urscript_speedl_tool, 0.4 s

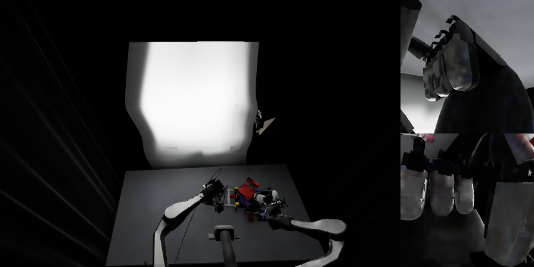R 309 1042 534, -60 25 76, -78 -39 -48, 0, tips 32 86 71, 32 61 75, 25 75 10, 40 75 -2, 55 74 -17. L 103 1119 568, 56 50 67, -70 71 6, 16, tips 35 -94 68, 35 -50 70, 16 -73 11, 31 -72 -3, 44 -72 -18. Camera 1193, -1 71 71, 100 2 0

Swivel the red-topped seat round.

speedl(in_tool([-0.014, -0.024, 0.026, -0.50, 0.24, -0.15]), a=5) # right
rq_move(255) # right
set_thumb([0.000, 0.000, 0.000]) # right
set_index([0.000, 0.000, 0.000]) # right
set_middle([0.000, 0.000, 0.000]) # right
set_ring([0.000, 0.000, 0.000]) # right
set_little([0.000, 0.000, 0.000]) # right
speedl(in_tool([0.000, 0.000, 0.000, 0.00, 0.00, 0.00]), a=5) # left
rq_move(255) # left
set_thumb([0.000, 0.000, 0.000]) # left
set_index([0.000, 0.000, 0.000]) # left
set_middle([0.000, 0.000, 0.000]) # left
set_ring([0.000, 0.000, 0.000]) # left
set_little([0.000, 0.000, 0.000]) # left
